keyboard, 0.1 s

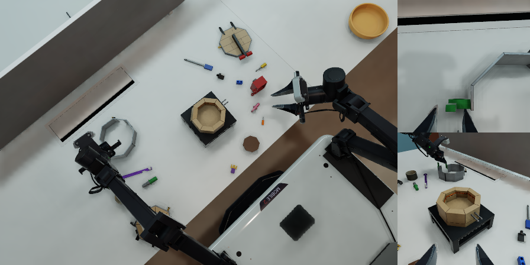R 232 980 322, -96 27 -5, -5 1 100, 38. L -394 1132 188, -39 77 51, 80 1 61, 25. Camera 1200, -2 98 22, 100 2 0

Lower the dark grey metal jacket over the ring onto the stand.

L> a1 f2 w2 x1
